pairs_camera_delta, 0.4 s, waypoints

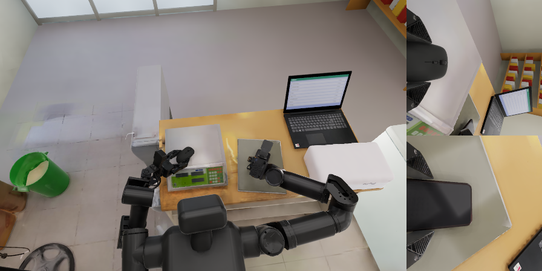R 314 148 1274, 27 4 96, 89 38 -26, 76. L -99 105 1189, 63 -34 70, 73 57 -38, 58. Camera 1207, -3 -53 -85

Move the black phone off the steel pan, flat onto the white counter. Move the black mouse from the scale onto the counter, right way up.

R: position x=+44 y=-118 z=+65 rotation rx=-0.1 ry=-6.6 rz=-10.8 grip=-22 | L: position x=-57 y=+116 z=-60 rotation rx=+0.6 ry=+8.2 rz=+13.1 grip=-15
